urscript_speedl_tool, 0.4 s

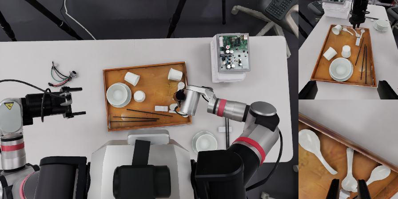R 170 1042 37, 1 100 0, 55 0 -83, 25. L -290 806 32, 81 57 12, 19 -7 -98, 88. Camera 1106, 0 100 5, 100 0 0

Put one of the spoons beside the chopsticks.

speedl(in_tool([0.002, 0.002, 0.087, 0.00, 0.00, 0.00]), a=5) # right
rq_move(181) # right
speedl(in_tool([0.000, 0.000, 0.000, 0.00, 0.00, 0.00]), a=5) # left
rq_move(0) # left
